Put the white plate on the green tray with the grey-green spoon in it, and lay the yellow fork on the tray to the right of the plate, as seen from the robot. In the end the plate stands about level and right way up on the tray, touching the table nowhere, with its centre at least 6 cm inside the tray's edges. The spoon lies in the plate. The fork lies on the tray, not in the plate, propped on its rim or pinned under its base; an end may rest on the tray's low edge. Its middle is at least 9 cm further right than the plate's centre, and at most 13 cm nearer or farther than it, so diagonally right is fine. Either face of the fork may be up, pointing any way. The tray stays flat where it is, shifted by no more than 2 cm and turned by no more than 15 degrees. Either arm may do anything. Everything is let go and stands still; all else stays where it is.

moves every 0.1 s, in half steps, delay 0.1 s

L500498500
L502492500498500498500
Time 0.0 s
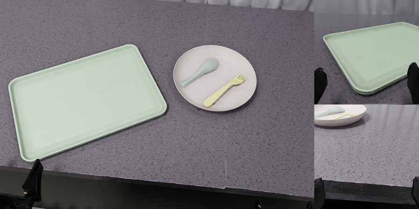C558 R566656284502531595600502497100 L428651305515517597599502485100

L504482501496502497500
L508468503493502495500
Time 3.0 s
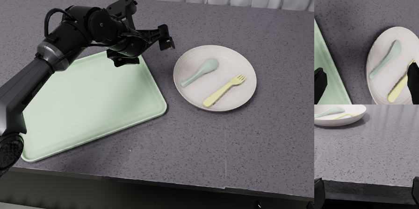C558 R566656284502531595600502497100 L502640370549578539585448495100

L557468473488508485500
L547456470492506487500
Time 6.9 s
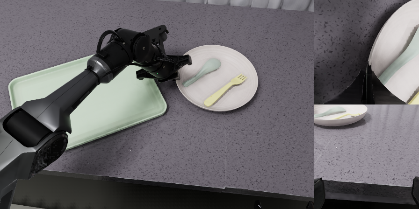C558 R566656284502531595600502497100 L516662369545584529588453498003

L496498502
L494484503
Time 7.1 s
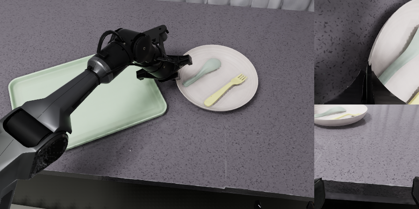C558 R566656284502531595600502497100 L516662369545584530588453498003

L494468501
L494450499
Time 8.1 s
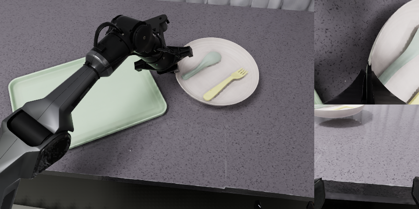C558 R566656284502531595600502497100 L515654369543585530590456497003

L502488498
L502488500
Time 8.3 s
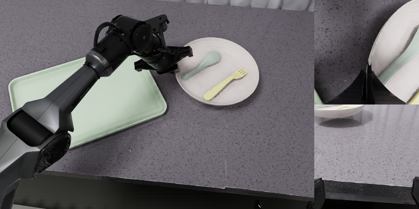C558 R566656284502531595600502497100 L515654369543585530590456497003

L502488500
L502490500
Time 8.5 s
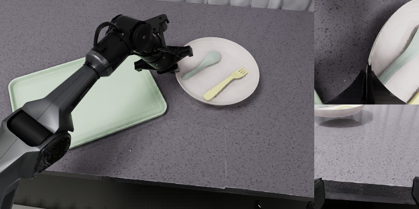C558 R566656284502531595600502497100 L515654369543585530590456497003

L500496500
hold
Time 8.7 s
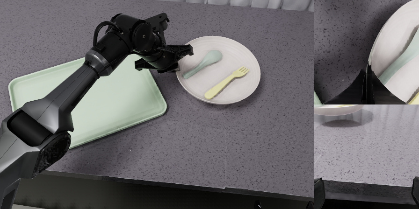C558 R566656284502531595600502497100 L515653369544585530589455497003

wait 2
L481500492500494500498
L466500484500490500498
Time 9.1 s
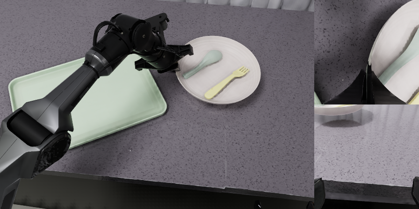C558 R566656284502531595600502497100 L515653369544585530589455498003

L445500477500482498498
L430500477502476498498
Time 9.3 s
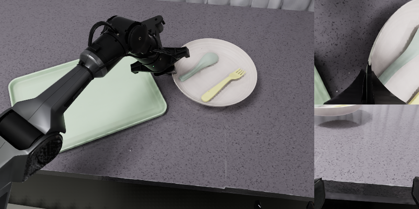C558 R566656284502531595600502497100 L512653366543585530589455500003

L433502478502476498498
L427506479504474499498
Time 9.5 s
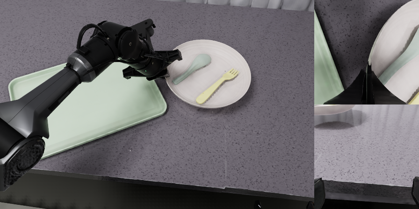C558 R566656284502531595600502497100 L507652363542585532589454506003

L423510478504472499498
L418514476502468502498
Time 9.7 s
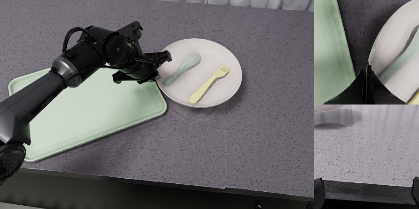C558 R566656284502531595600502497100 L500651360540585535587453513003

L444514489502478502498
L444516489502476502498
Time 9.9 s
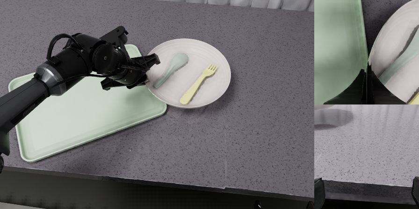C558 R566656284502531595600502497100 L494650357537584539586453520003

L435520484502474504498
L427524479501470504498
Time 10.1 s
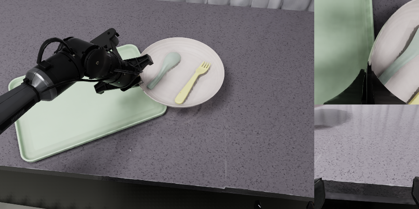C558 R566656284502531595600502497100 L490649355536584541584452526003

L421524480501468504498
L417524480501466504498
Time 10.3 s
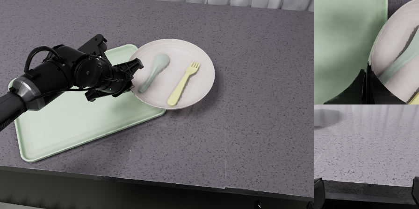C558 R566656284502531595600502497100 L484649352532584544581452533003

L423526484501470506498
L423528482499470506498
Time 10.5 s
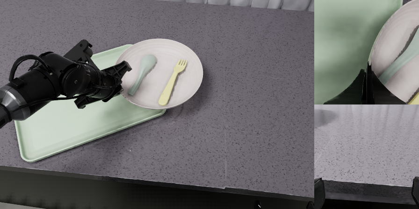C558 R566656284502531595600502497100 L478649349528584547577451541003

L419530480499470508498
L421530482499470508498
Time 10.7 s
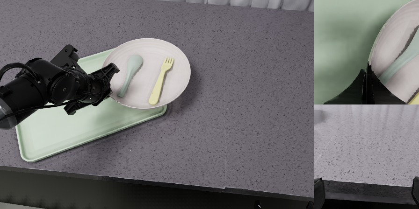C558 R566656284502531595600502497100 L472648347524584549572451548003

L421532482499470508498
L419532480499470508498
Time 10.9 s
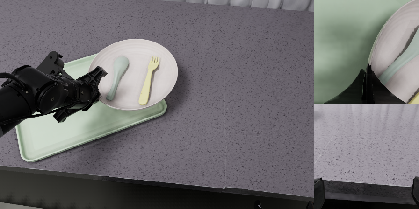C558 R566656284502531595600502497100 L465648344520584551567450555003

L417534480497472508498
L415534479497472510498
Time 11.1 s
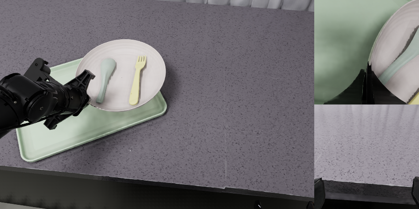C558 R566656284502531595600502497100 L459647341516583553561449561003

L413536479495474511498
L408538475494474513498
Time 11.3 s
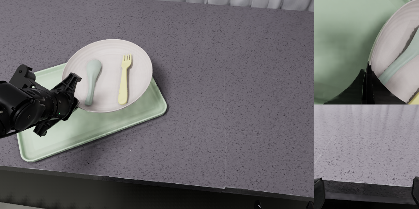C558 R566656284502531595600502497100 L453647338513582555554448566003

L431538485492482515498
L433548484492486515498
